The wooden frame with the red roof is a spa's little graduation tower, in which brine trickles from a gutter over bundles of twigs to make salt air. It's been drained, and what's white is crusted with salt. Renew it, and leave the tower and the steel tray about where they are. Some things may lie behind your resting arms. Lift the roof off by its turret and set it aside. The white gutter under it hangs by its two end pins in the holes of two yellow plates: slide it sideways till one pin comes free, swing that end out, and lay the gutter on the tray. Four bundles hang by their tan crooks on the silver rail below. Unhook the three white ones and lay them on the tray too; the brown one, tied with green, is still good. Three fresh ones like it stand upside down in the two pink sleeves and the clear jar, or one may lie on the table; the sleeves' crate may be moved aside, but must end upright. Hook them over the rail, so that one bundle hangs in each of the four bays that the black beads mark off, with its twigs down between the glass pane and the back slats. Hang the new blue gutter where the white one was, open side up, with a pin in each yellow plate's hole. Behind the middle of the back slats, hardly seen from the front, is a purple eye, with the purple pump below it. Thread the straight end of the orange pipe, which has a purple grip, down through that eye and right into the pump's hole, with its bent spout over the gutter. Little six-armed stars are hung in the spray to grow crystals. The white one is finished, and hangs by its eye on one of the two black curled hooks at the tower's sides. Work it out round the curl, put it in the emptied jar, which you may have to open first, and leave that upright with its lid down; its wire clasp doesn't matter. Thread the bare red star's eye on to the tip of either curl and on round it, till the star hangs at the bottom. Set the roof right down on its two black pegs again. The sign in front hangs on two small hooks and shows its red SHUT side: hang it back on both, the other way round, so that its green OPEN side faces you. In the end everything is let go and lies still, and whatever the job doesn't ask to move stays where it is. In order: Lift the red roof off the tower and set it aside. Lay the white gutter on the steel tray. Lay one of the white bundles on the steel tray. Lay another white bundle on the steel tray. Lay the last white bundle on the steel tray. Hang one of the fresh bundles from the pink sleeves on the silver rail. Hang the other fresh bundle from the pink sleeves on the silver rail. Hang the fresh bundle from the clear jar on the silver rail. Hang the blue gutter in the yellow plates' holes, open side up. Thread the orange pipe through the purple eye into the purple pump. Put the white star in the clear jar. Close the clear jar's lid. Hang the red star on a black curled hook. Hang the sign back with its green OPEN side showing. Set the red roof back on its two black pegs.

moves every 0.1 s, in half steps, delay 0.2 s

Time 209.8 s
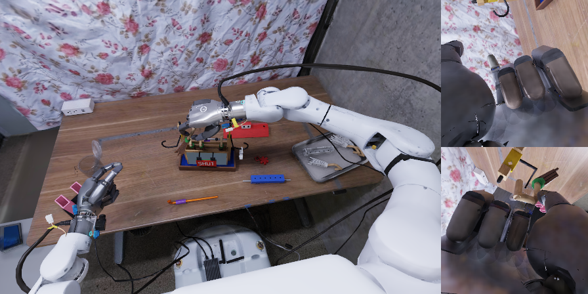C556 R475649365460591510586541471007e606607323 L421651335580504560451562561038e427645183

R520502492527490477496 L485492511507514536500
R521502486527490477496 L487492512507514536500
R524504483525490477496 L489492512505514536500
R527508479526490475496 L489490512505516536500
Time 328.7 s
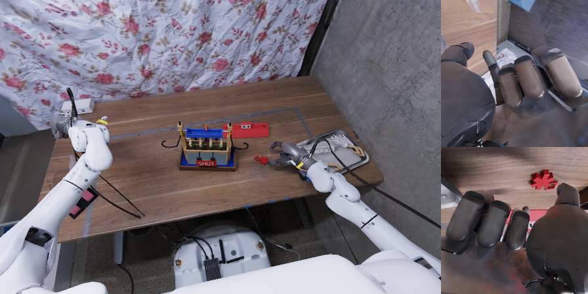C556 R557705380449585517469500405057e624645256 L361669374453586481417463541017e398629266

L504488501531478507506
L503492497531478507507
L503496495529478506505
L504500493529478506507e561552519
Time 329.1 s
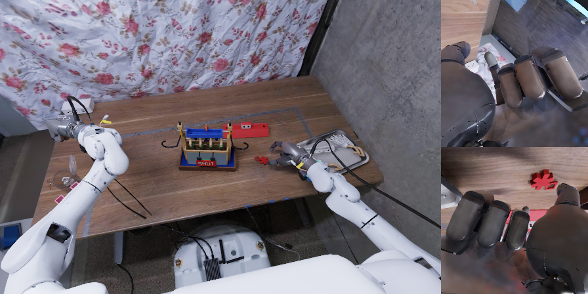C556 R557705380449585517469500405057e624645256 L360665374450586493414451518025e405636269

L504502493529478506506e571558520
L500512482530476504505
L498510479530476504500
L500518473530474502500
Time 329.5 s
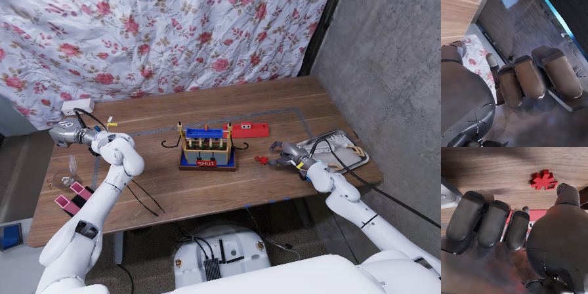C556 R557705380449585517469500405057e624645256 L361664373444583503417444494033e419645273

L497524467530472502500
L497538456529472500500
L498538454528474502500e619508519
L498528463518482502500e581500513
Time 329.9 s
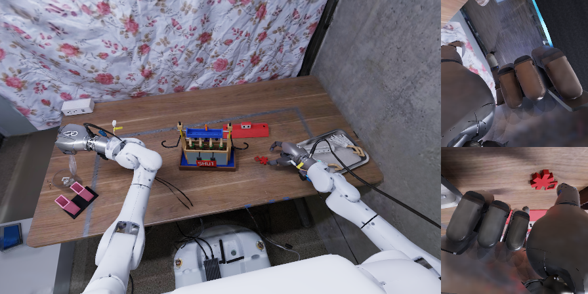C556 R557705380449585517469500405057e624645256 L362666369439578511423444470034e441654277

L499524469512486501500e558498506
L498524473511490498500
L499516477508492500500
L499508484507494504500
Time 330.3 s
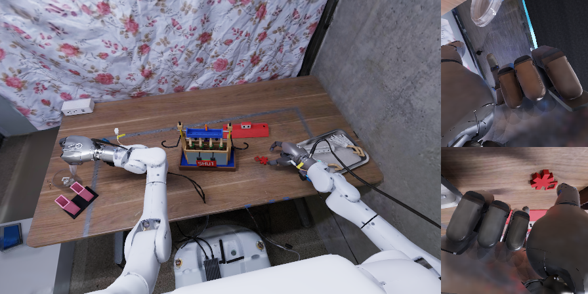C556 R557705380449585517469500405057e624645256 L362672363437576514427447457034e456655278

L501506488505494503500e531494507
L499506485506494501500e531492507
L499512485507494497500
L497506485506494499500
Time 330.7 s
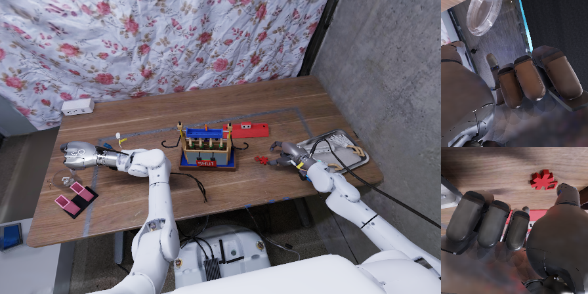C556 R557705380449585517469500405057e624645256 L363674361435574514429447453034e460654278

L497500493
L498496498
L498494500
L498494500
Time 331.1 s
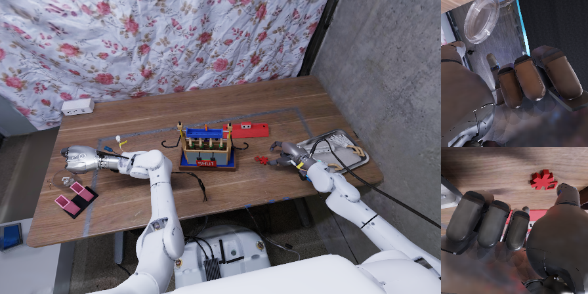C556 R557705380449585517469500405057e624645256 L363675359435574515430449450034e462654279

L498494502
L498494502
L498494500
L500492500
L500492502
L500494502
L500494500
L498494500
L498494502
L498494500
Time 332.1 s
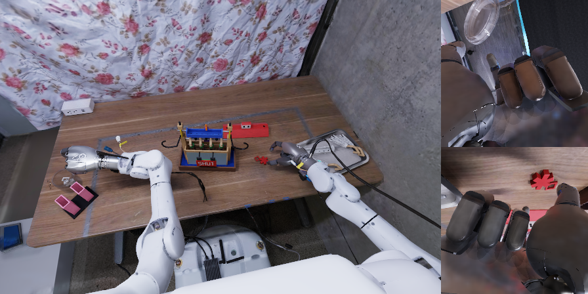C556 R557705380449585517469500405057e624645256 L363676359435575515430449450034e462654279

L498492500
L498492502
L498492502
L498492500
L498492500
L498492500
L498492502
L498492502
L498494500
L498492500
L498492500
L498492502
L485502501504500499500
L473510500505500497500
L474506496
L478504497
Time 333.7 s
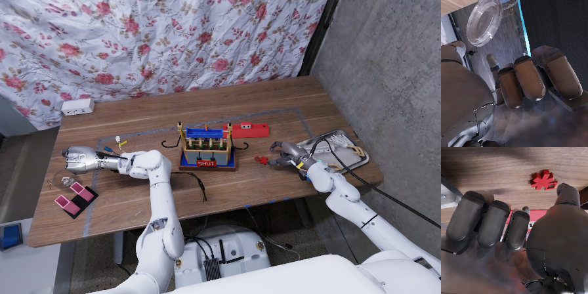C556 R557705380449585517469500405057e624645256 L361678359437576516429451450034e462654279

L483506502502500500500
L481506502
L487498501
L487498501
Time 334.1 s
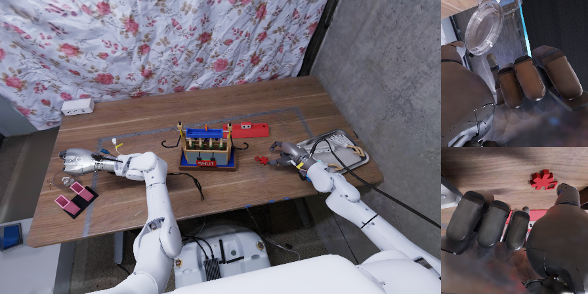C556 R557705380449585517469500405057e624645256 L358680359437576517428452450034e460654279

L487500503
L485502503
L485502503
L489498502
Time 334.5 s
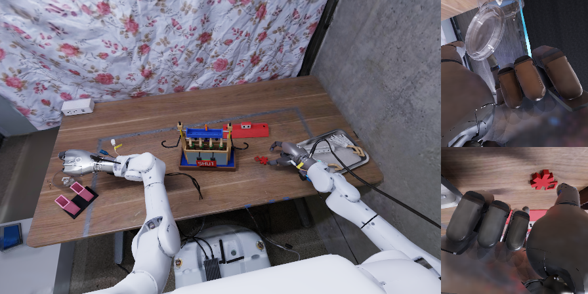C556 R557705380449585517469500405057e624645256 L357682360437576517428451450034e459654280

L494494501
L496490501
L496490501
L496494501
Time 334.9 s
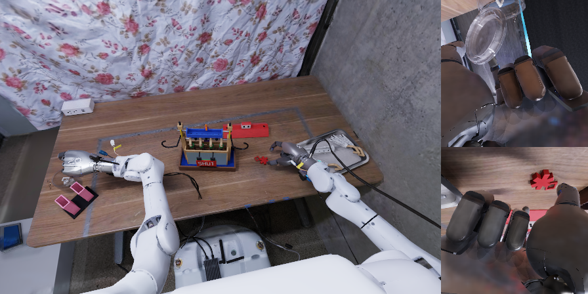C556 R557705380449585517469500405057e624645256 L356683360437576517429451450034e459653280

L496494499
L498494500
L498494500
L498494500
L498494500
L498494500
L498494500
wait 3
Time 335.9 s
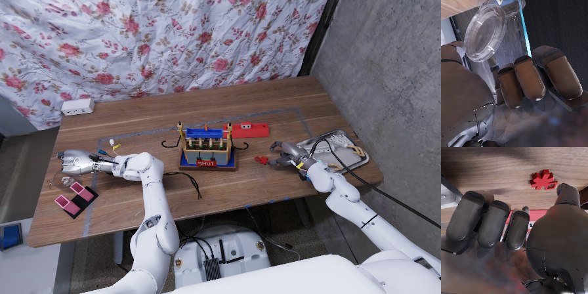C556 R557705380449585517469500405057e624645256 L356682360437575517429451449034e459653281

L500500500502498500465
L500500500500498500465
L502502502500500498492
L502502502500502498492
L500502500500500500492
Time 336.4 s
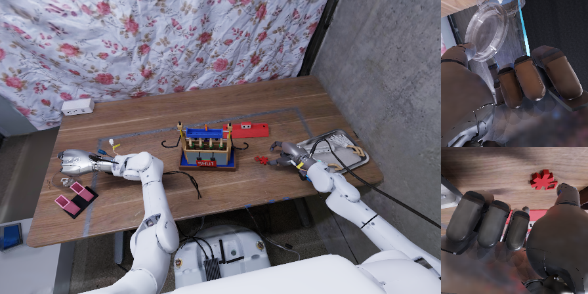C556 R557705380449585517469500405057e624645256 L355682360436575517429452449011e459653281

hold
hold
hold
hold
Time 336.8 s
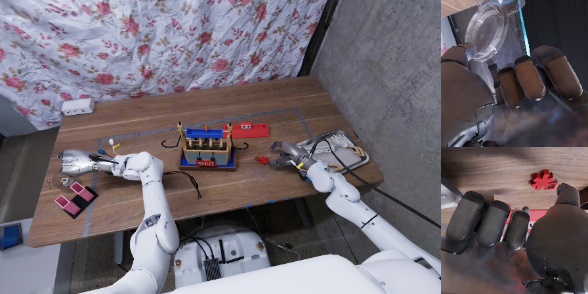C556 R557705380449585517469500405057e624645256 L355682360436575517429451449011e459653281

L497498497506500491492
L493496494512500484492
L493496492509500488492
L491496492509500488492
L490498490512500484492
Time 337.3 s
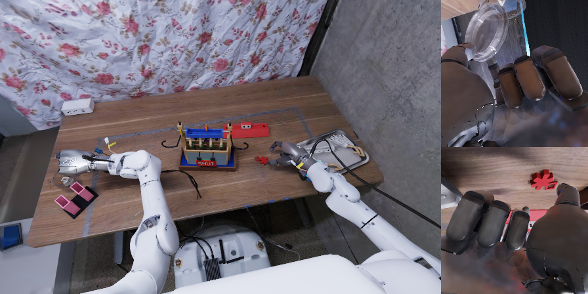C556 R557705380449585517469500405057e624645256 L354681360442579521426460446011e458654280

L492498490509500488492
L490498490509500488492
L490498490512500484492
L490498490509500488492
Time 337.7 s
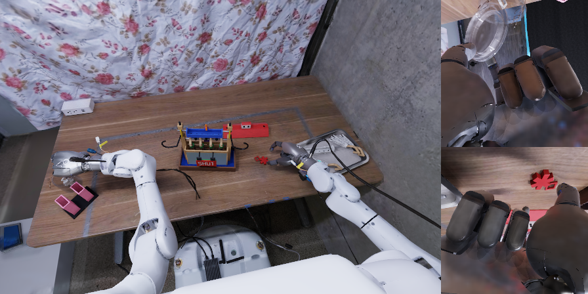C556 R557705380449585517469500405057e624645256 L353680359451583527422472444011e457655278

L490500488509500488492
L490500488512500484492
L490500488509500488492
L488500487509498486492
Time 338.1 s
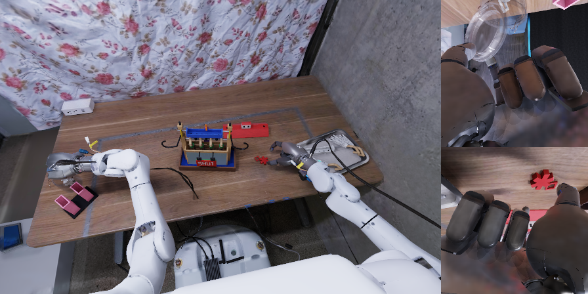C556 R557705380449585517469500405057e624645256 L351680357460585534419485443011e456656276

L486502487512498482492e500500500
L488500487509498488492e504500501
L490504490509498486492
L490504492512500482492
